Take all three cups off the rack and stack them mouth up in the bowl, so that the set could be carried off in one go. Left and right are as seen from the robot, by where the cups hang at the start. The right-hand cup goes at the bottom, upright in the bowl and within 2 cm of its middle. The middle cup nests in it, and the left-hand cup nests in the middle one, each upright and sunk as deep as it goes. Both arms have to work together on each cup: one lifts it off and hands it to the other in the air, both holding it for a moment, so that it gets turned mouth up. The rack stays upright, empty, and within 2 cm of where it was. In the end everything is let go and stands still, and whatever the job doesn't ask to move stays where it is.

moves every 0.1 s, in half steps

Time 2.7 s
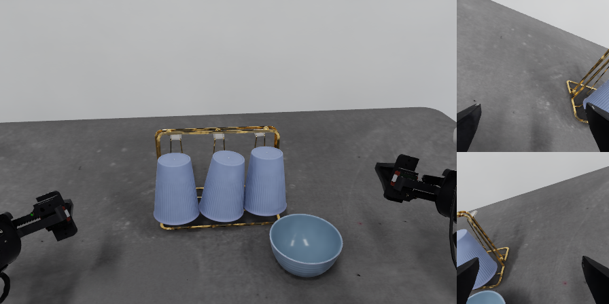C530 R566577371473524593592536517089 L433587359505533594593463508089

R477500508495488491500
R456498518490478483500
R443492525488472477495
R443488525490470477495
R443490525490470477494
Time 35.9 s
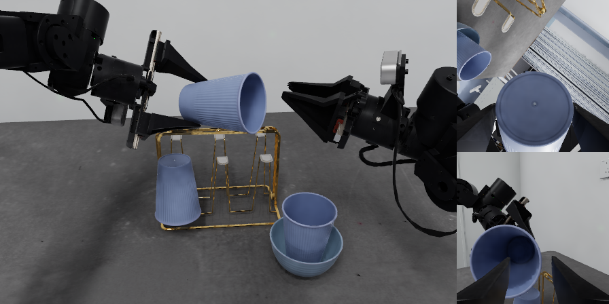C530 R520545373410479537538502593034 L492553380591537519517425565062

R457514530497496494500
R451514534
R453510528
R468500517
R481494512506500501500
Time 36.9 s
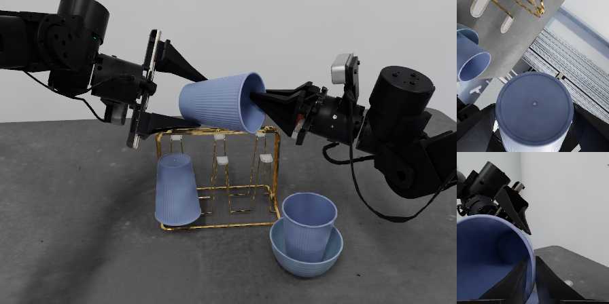C530 R509550380408483536536504593006 L492553381591537519517425564063

R500494500504500500495
R500496500504500500495
R500496500504500500495
R500496500 L498502496
R500496500
R500496498
R500496498
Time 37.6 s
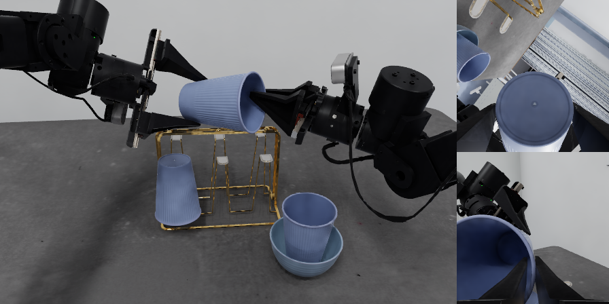C530 R509549381409482536536504593005 L492553381591537520517424563062

R500496500 L500502498498500500520
L500502498498500500520
L500502498498500500517
R500504502 L500502504
R500504502 L499502506
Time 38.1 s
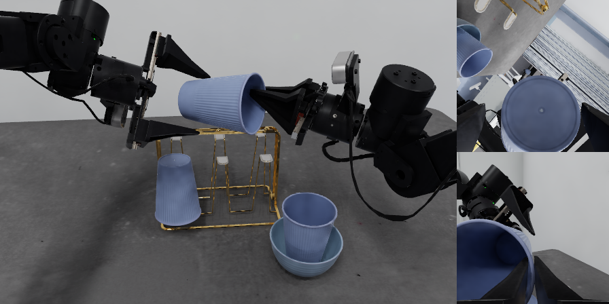C530 R509548380408481535536500593004 L492553380591536518516427566081

R500504502 L499500506
R500504502 L497500506
R525500488494500495497 L470494501504500502500
R548494476493500489497 L440486496506500505500
R559494469493500487497 L425480491504502504500
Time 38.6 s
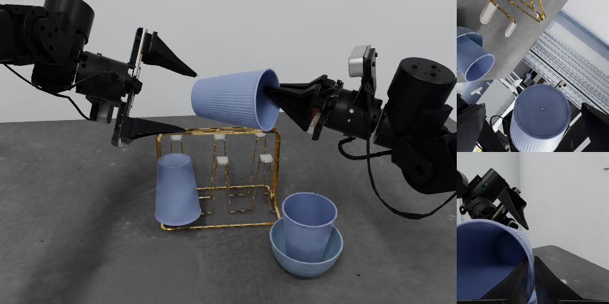C530 R514547379409484537538502593004 L487553381590538520517425564081

R542512478486498477497 L445490487513508513500
R527530487479498466497 L465502487518512524500
R519534494478498460497 L481514490523514530500
R519534494478498458497 L484520495525512533500
R519534492478496458497 L488520495527512533500
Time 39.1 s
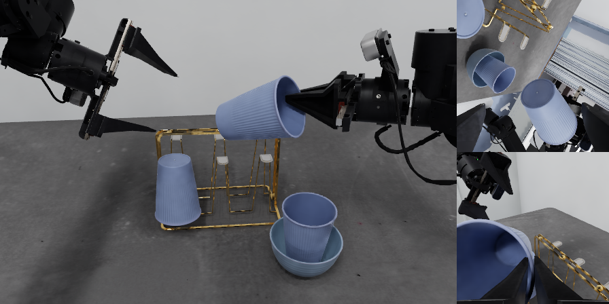C530 R522550376409514538539506592004 L478553379583551521536421549081

R519532490478496458497 L488518495527512533500
R519532490478496460497 L488516495527512533500
R519532492480498460497 L488514495527512533500
R521530492480498460497 L490514497527512531500
R521528490480496460497 L488514497527510531500
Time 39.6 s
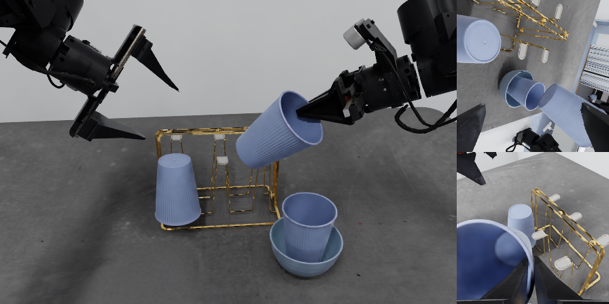C530 R526555376418548533542509590004 L476556378571565526559425528081

R519528488480496460497 L488514497527510533496
R519528488480496460497 L488516499527510533500
R519524490479496462497 L488518499527512533500
R521524490479496462497 L488516499527512533500
R521524488478498462497 L488514499529512533500
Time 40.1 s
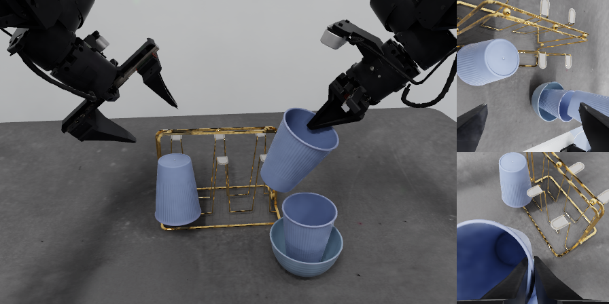C530 R530560375436573523544510589004 L474559377557574534577436510078

R521522488478498462497 L488514501529510531500
R521522488478498462497 L488514503529510531500
R521522488479496462497 L488512503527510531500
R513514489486496477497 L488512503527510533500
R507506491493498491497 L488512501529510533500
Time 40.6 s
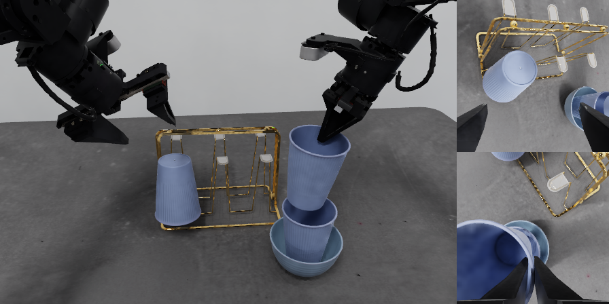C530 R535565374460591510547511588004 L472563376541578547591459489078

R501498492 L488512501529510533500
R497496494 L488510503529510531500
R496498496 L487510505529510531495
R496500496 L487508505529510531495
R496500498 L488508503529510531500
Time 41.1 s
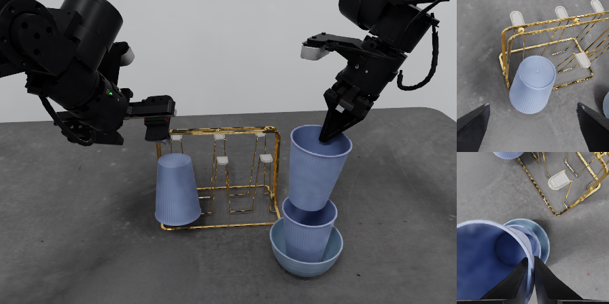C530 R535565374460591510547511588004 L470567375527575561596487474073

R496500498 L488508503529510531500
R498500498 L491502505518506520500
L495496506509502509500
L500496504
hold
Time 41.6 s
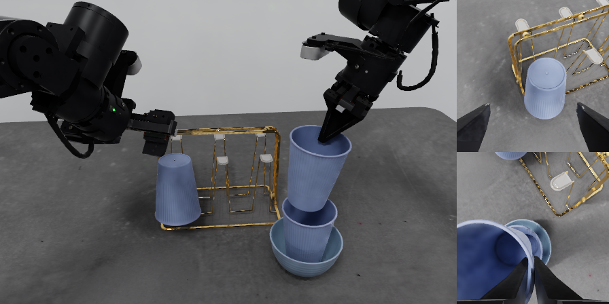C530 R535565374460591509546512588004 L469567375521571567595500469073

hold
hold
R502518504499500490497
R501534506498500482497
R503552506500500484497
R503560506501502492497
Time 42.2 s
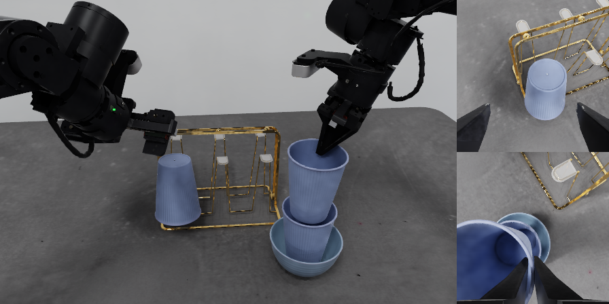C530 R535572374466594507545510589004 L468567376521571567595501470073

R503558506
R499556508
R499556508
R501556508
R501542506
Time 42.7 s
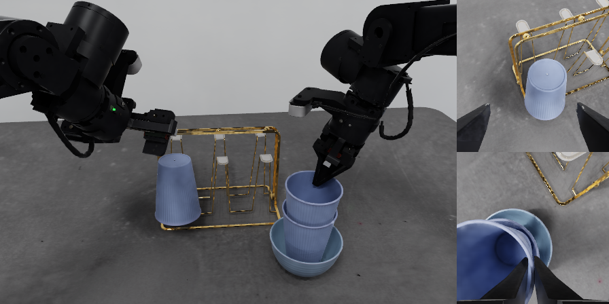C530 R535586374466594507545510589004 L469567376521571567595501470073

R501528506
R501514506
R502512504
R502508504
R504506504
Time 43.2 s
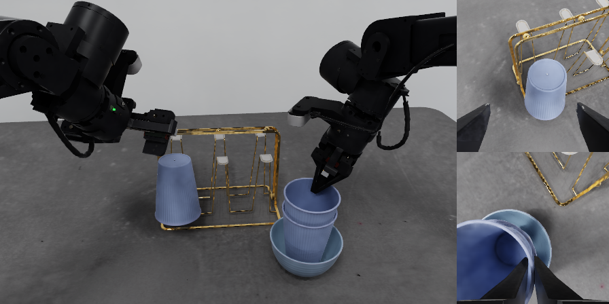C530 R535588374466594508545509589004 L469567376521571567595501470073

R504504502500502498523
R504504502500502498523
R502504502500502498517
R502504502
R504504502
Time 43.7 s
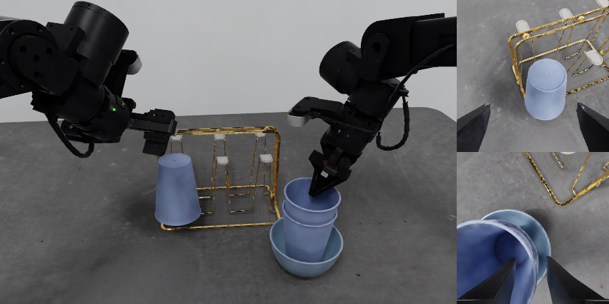C530 R535589374466594508546509588025 L469567376521571567595501470073

hold
hold
R500470500
R500440500
R500448498
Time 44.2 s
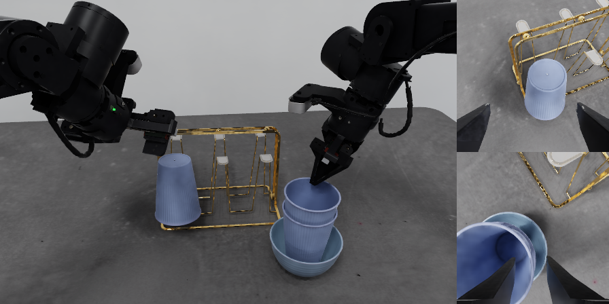C530 R535582375466594509547508588025 L469567376521571567595501470073

R511452487504504504500
R520444482507508509500
R515448487509508511500
R518462482513510515500
R526470476516514520500
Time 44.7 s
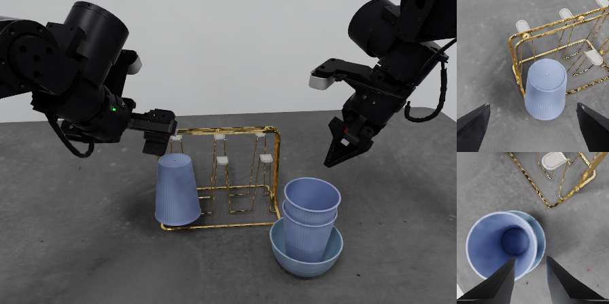C530 R539573372462591517551505586025 L469567376521571567595501470073

R533464473522518524500 L509522507498504496500
R533464475524518526500 L521546516499510494500
R533468475524518526500 L528562521497514492500
R530466477524516524500 L532556521497514490500
R515476485516510518500 L523532516499510492500
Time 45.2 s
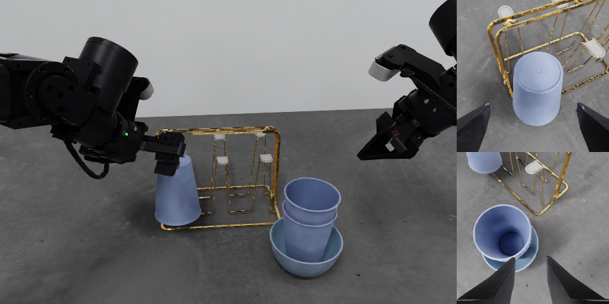C530 R548565365450576541564500577025 L473578379528572564593496464073

R515478487515508515500 L511510509501506494500
R519478486515510515500 L504500502
R520474484516510518500
R509484491511504511500
R505486492509502509500
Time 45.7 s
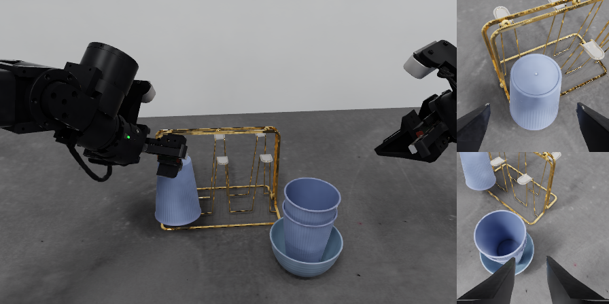C530 R553562363447567552570500572025 L473579380530571564593495463073

R507486493509504509500
R509484491511504509500
R507486491509502509500
R507486491509502507500
R507486491509502507500
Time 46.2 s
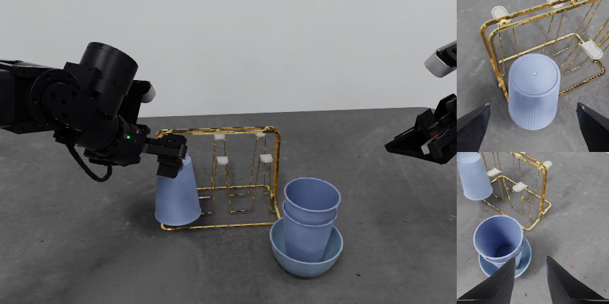C530 R555559361446561558573500568025 L473579379531571564592494462073

R505488490507502507500
R501492494506500505500
R498496496
R498496498
R498496498
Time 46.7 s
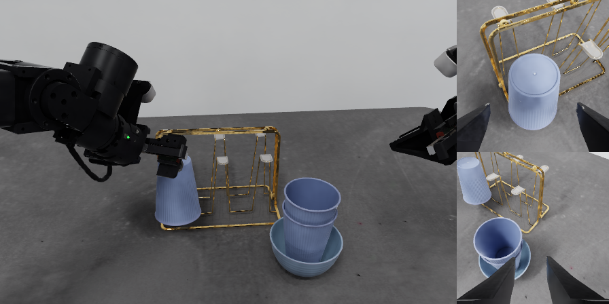C530 R556559360445559560574501567025 L473579379531571564592494462073

R498496498
R496496498
R498496498
hold
hold
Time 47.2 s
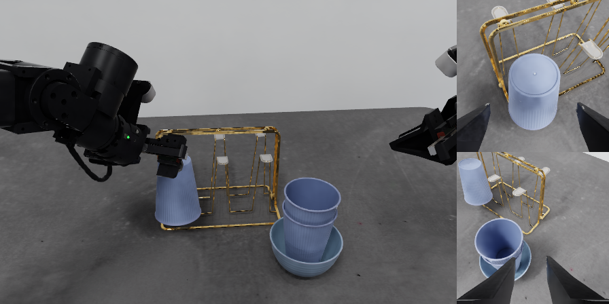C530 R556558360445558560574500568025 L473579379531571564592494462073

hold
hold
L509516513
L516532526500502502500
R500500500500500500505 L517538532
L517532530
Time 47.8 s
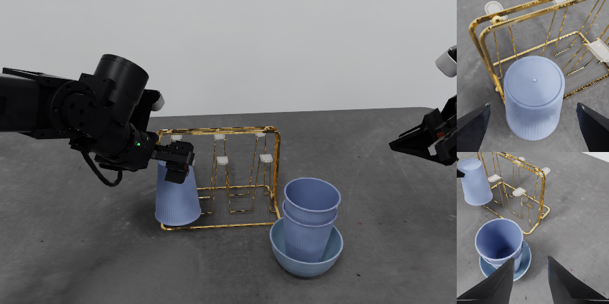C530 R556558360445558560574500568027 L475584383530571563592495462073

L515528530
L513528527
L510522521
L509516515
L505510509
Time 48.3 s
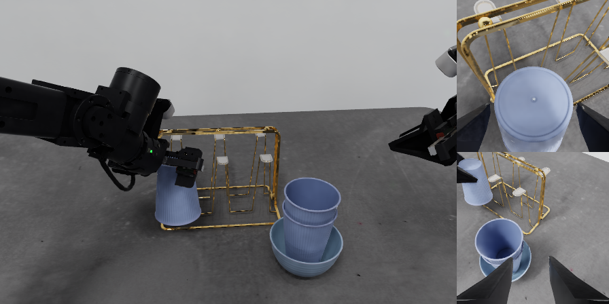C530 R556558360445558560574500568030 L478589388531571563592495461073

L503506506
L502504504500500502460
L502504502500500502460
L502502502500500500460
L502500502500500500460
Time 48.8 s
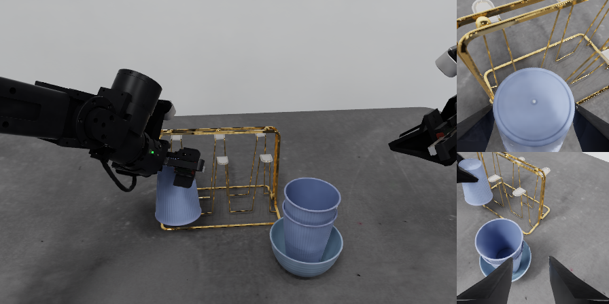C530 R556558360445558560574500568030 L478590389531571563592495461063

L502500502500500500460
L502474500
L502446498
L500424498
L498420496
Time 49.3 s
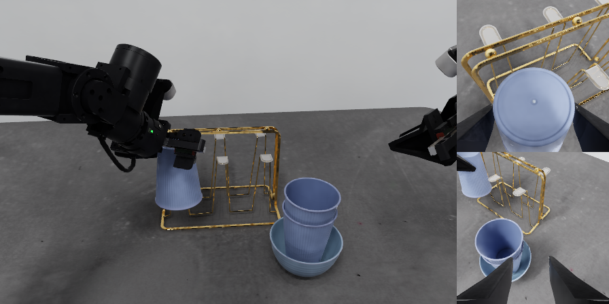C530 R556558360445558560574500568030 L479580389531571564592495461063

L497422494
L497450494
L497448494
L499438494
L500420498
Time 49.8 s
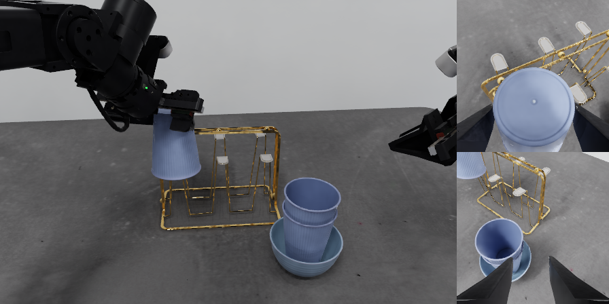C530 R556558360445558560574500568030 L479564389531570564592495461063

L498448496
L501468492489498489490
L505472490482496476490
L511476489477496464490
L513488487476494460490
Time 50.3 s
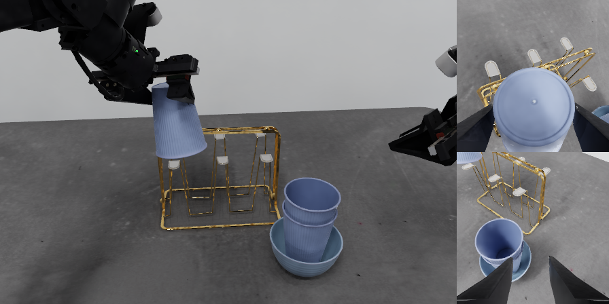C530 R556558360445558560574500568030 L480556388540571558591478464063

R485494505505494509500 L515498487476494460490
R471490511511490515500 L515496489478496460490
R460486516514486521500 L515496489478496458490
R460482518514488523500 L515492491478496458490
R460480518514488523500 L515490489478496458490
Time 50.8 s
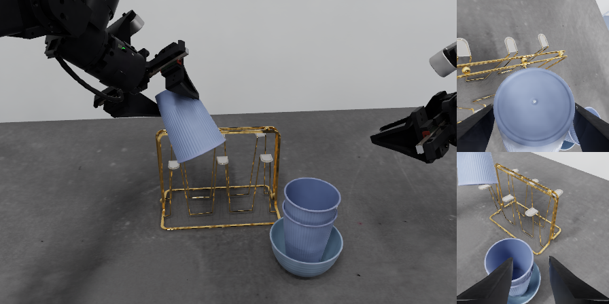C530 R550557362435547559568502573030 L482556386558566548581448474063

R462480517516488524500 L515488491480496458490
R462482517516488524500 L517490490480496458490
R462480517516488524500 L517488492480494458490
R462480519516488524500 L515486491480496458490
R462478519514488523500 L513486491480496458490
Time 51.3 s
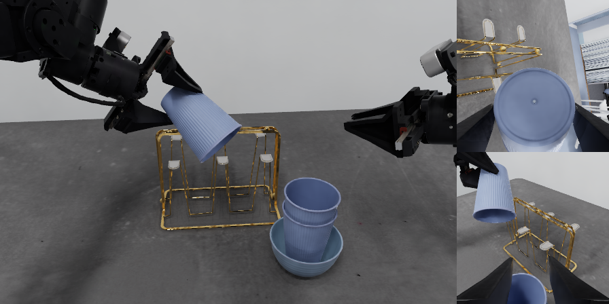C530 R540553366421526556559504581030 L486556384576551540559420490063

R462480519514488523500 L515486491480496458490
R462482517514488523500 L515486491480496458490
R462482517514488523500 L515484493480496458490
R462480517514488523500 L513482493480496458490
R464480517516488524500 L513482491480496458490
